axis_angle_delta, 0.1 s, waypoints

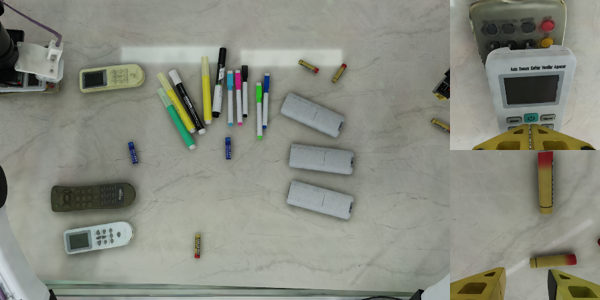R 399 -414 56, -2 1 -100, -64 -77 1, 27. L 456 408 60, -2 20 -98, -100 -1 2, 0. Camera 151 -1 847, 20 1 -98, 0 -100 -1

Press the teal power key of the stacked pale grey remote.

right position: 0.0 -2.2 0.4; rotation: 0.19 0.77 0.61 3.7; gripper: 2.8
left position: 0.0 0.0 -0.1; rotation: -0.26 -0.85 -0.47 0.3
